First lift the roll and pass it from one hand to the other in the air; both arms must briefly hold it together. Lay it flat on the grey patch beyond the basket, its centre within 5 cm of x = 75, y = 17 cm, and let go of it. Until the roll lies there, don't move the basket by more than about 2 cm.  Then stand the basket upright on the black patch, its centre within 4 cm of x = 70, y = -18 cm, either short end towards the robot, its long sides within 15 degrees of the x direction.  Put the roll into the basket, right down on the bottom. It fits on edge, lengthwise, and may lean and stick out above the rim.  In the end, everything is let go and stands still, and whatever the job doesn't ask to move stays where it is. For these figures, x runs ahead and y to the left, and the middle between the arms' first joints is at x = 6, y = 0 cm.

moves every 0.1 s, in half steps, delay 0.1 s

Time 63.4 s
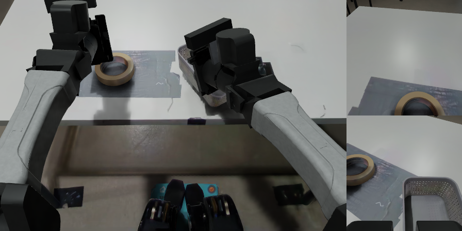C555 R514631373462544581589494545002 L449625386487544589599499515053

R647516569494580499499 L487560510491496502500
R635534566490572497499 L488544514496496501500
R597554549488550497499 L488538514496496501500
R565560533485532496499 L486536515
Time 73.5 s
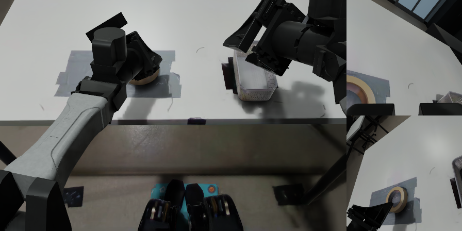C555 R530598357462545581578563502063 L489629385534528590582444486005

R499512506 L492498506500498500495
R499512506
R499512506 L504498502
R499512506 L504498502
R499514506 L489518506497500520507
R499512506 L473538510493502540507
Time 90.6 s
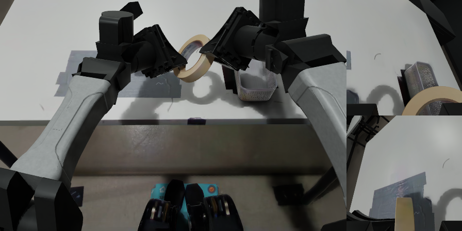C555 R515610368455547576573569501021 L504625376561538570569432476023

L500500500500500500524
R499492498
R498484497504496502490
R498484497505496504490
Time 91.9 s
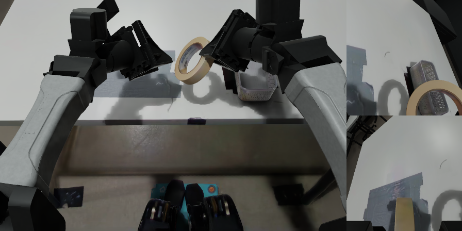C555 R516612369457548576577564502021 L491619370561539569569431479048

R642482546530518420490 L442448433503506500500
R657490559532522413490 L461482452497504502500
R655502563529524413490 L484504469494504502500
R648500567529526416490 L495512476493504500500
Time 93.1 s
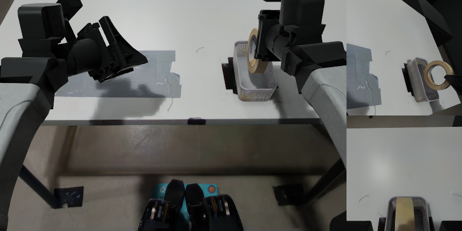C555 R551619382499544590600502500021 L480609360561538569569431477048

R506570508488504494490 L497498502
R506558505490504493490 L498500504
R509542506491504494490
R509540506494504495490
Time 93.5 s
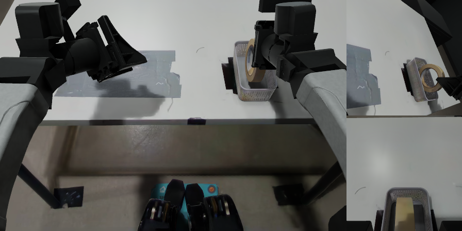C555 R551625382499548588600502500021 L480609360561538569569431477048

R509538506494504495490
R509538506494504495490
R509532506494504495536
R508532507494504495536
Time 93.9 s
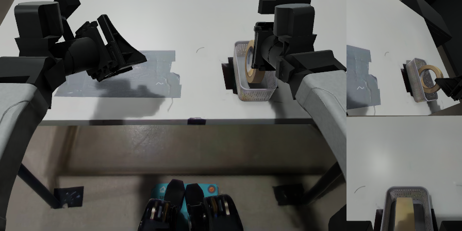C555 R551626382499548588600502500022 L480608360561538570569431476048

R506530505494504495534
R507532502492504496512
R504524499492502496500
R502512496
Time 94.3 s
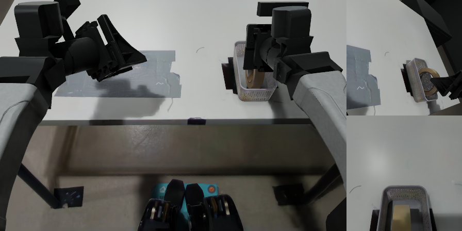C555 R552629383502549587600500498057 L480608360561538570569431476048

R501502494
R498496494
R498496494
R499492488496500501500
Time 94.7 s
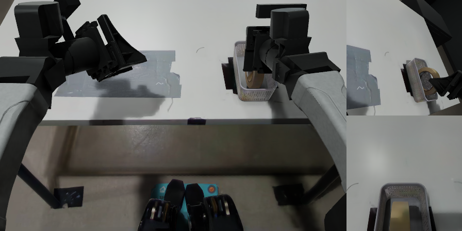C555 R552630383503550587600499498056 L480608360561538570569431476048

R500486480493500500500
R497460472493500500500
R496438465
R494418445
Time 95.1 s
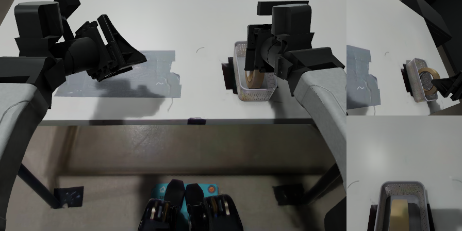C555 R552626381503552585600499498056 L480608360561538570569431476048

R493410425498500501500
R494408409500500500500
R495396406
R497410427508500504500
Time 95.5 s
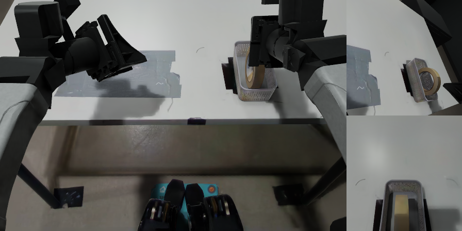C555 R551616373503553585600498498056 L480608360561538570569431476048

R498440447505500504500
R499480468
R497506480
R496512485
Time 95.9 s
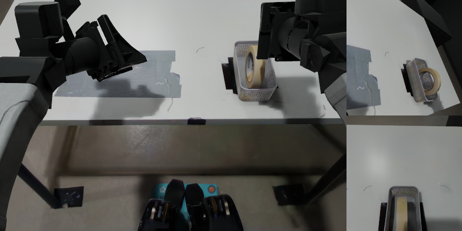C555 R551605367502549587600498498056 L480609360561538570569431476048

R495506486
R496502488
R497498490
R498490491
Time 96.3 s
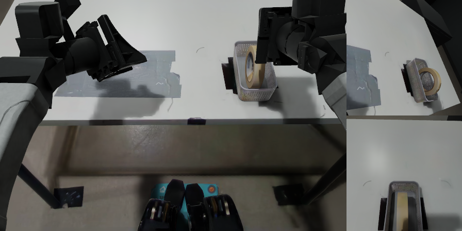C555 R551608366502551586600498498056 L480609360561538570569431476048

R498484494
R499484496
R499492498
hold
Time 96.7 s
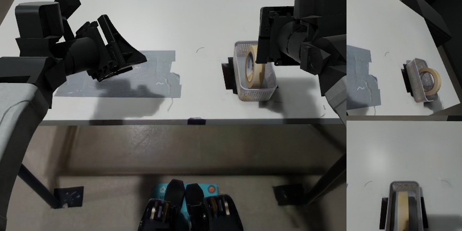C555 R551606364502550586600499498056 L480609360561538570569431476048

R501506504
R501506504
R501504504
R501504504
R501504504
R501504504
R500504503
R500504503
R500504503
R500504503
R500504503
R500504503
R500504503
R500504503
R500504503
R500504503
R500504503
R500504503
R500504503
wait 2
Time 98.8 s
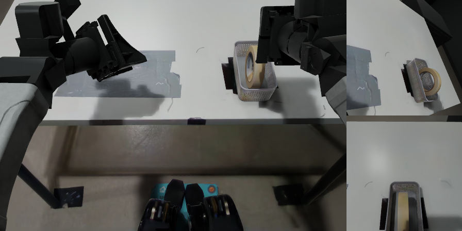C555 R551606365502550586600499498056 L480609360561538570569432476048

hold
hold
hold
hold
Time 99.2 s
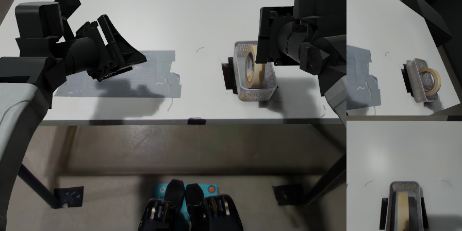C555 R551606365502550586600499498056 L480609360561538570569432476048

done
